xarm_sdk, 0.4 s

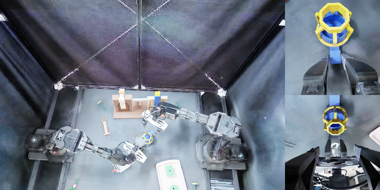R 88 -74 149, -28 19 -94, -57 -82 0, 61. L 18 -29 31, 55 -38 -75, -56 -83 1, 19. Camera -240 -37 1267, 44 1 -90, 4 -100 1
right.set_servo_cartesian([87.5, -73.9, 149.2, 179.9, 19.7, -35.1])
right.set_gripper_position(840)
left.set_servo_cartesian([17.8, -28.8, 30.9, 178.9, -41.8, -33.5])
left.set_gripper_position(264)

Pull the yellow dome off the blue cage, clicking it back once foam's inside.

right.set_servo_cartesian([81.2, -69.3, 124.8, 180.0, 19.9, -34.8])
right.set_gripper_position(850)
left.set_servo_cartesian([16.1, -27.7, 17.9, 179.9, -41.6, -34.3])
left.set_gripper_position(0)
